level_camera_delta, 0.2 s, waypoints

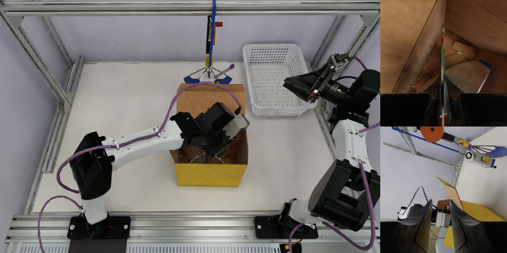R 285 605 513, -77 0 63, 21 94 26, 26. L 87 802 395, 51 82 28, 48 0 -87, 3. Camera 954, -1 86 51, 100 1 0

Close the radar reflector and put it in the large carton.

R500500500500500500501 L501491500501500497497
